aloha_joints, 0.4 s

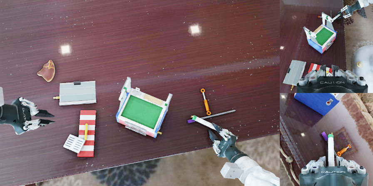R joints -65 24 -17 108 8 -16 20, 425 -278 21, 82 16 -56, 56 -48 68, 30. L joints -11 -24 31 -90 -26 27 82, 473 233 301, 4 -57 -82, -100 -8 0, 16. Camera 183 38 1148, 35 -7 -93, -19 -98 0
[-0.201, -0.412, 0.545, -1.579, -0.455, 0.471, 1.433, 0.16, -1.134, 0.421, -0.302, 1.881, 0.143, -0.285, 0.356, 0.29]

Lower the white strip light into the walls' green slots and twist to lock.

[-0.201, -0.412, 0.545, -1.579, -0.455, 0.471, 1.433, 0.16, -1.126, 0.428, -0.302, 1.877, 0.141, -0.289, 0.353, 0.30]
